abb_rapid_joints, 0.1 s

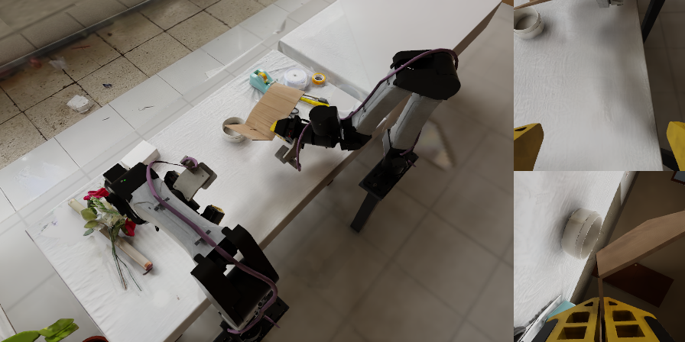R joints 39 88 17 52 20 -105, 319 -130 96, 91 29 -31, 17 44 88, 2. L joints 2 85 74 -82 45 94, 243 203 202, -1 -70 -71, -100 1 1, 94. Camera -111 393 915, 37 -39 -84, -72 -69 0
T_ROB_R: MoveAbsJ [38.8,88.1,16.6,52.0,20.2,-104.7], vmax, fine, tool0;
T_ROB_R: g_MoveTo 1.7;
T_ROB_L: MoveAbsJ [2.1,85.4,73.7,-81.6,44.7,93.6], vmax, fine, tool0;
T_ROB_L: g_MoveTo 94.4;

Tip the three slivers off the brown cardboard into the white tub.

T_ROB_R: MoveAbsJ [38.3,88.4,18.4,54.3,18.0,-106.3], vmax, fine, tool0;
T_ROB_R: g_MoveTo 0.0;
